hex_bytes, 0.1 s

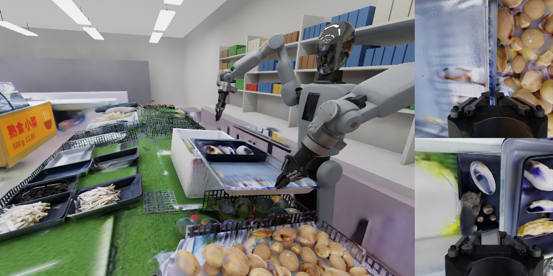R 67 257 1236, -20 90 -40, 35 -31 -88, 27. L 245 362 602, -40 89 23, 19 33 -92, 10. Camera 593, 0 29 96, 100 0 0

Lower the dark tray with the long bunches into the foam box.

77F83A8668527D97BDB89800800800800800800FFF
